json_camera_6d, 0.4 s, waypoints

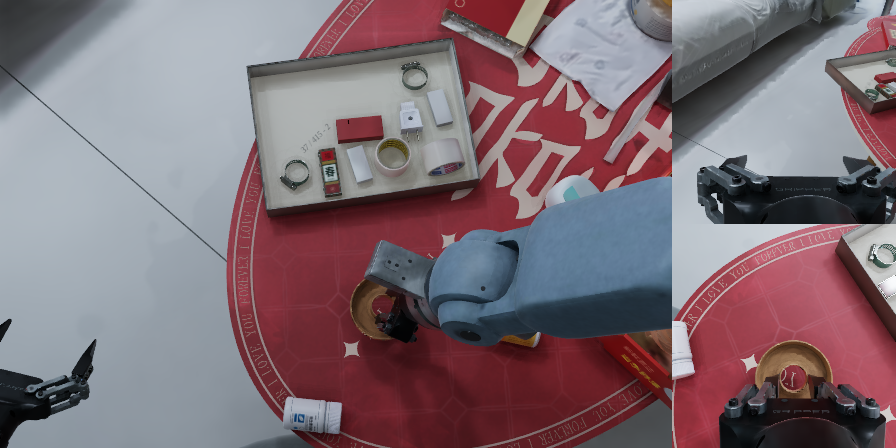R 60 103 1046, -24 15 96, 37 -90 24, 32. L -329 122 972, 20 -60 77, 97 22 -9, 104. Camera 1101, 0 -25 -97
{"right": {"position": [0.060, 0.103, 1.046], "rotation": [-0.899, -0.408, -0.162, 0.366, -0.900, 0.237], "gripper": 0.032}, "left": {"position": [-0.329, 0.122, 0.972], "rotation": [0.113, -0.768, -0.630, 0.972, 0.216, -0.088], "gripper": 0.104}}

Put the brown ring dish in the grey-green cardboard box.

{"right": {"position": [-0.002, -0.035, 1.064], "rotation": [-0.945, -0.258, -0.200, 0.207, -0.947, 0.246], "gripper": 0.000}, "left": {"position": [-0.329, 0.122, 0.972], "rotation": [0.113, -0.768, -0.630, 0.972, 0.216, -0.088], "gripper": 0.104}}
